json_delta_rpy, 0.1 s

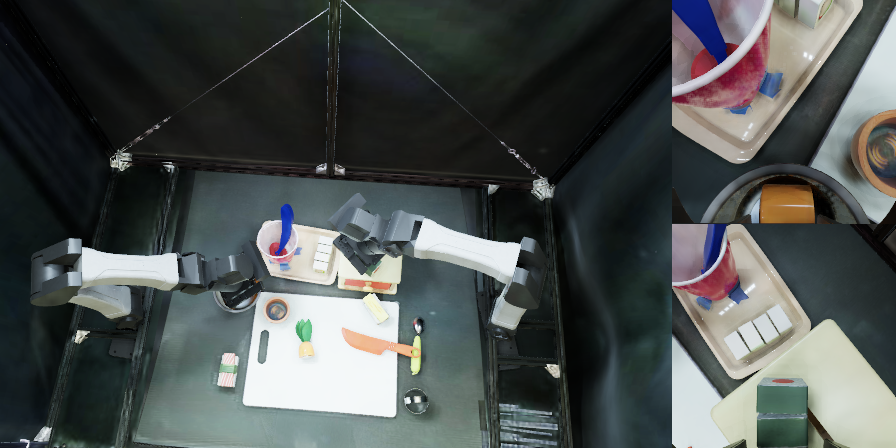R 132 -112 148, 28 31 -91, 74 -67 0, 60. L 74 193 33, 24 -43 -87, -89 -46 -2, 52. Camera -266 -26 1324, 38 -1 -93, 3 -100 2

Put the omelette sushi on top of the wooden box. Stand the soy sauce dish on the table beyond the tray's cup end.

{"right": {"position": {"x": -3.2, "y": -4.4, "z": 16.6}, "rotation": {"roll": -0.1, "pitch": 0.1, "yaw": -0.5}, "grip": 0.81}, "left": {"position": {"x": -0.8, "y": -0.3, "z": 10.8}, "rotation": {"roll": 0.9, "pitch": 0.1, "yaw": -0.8}}}
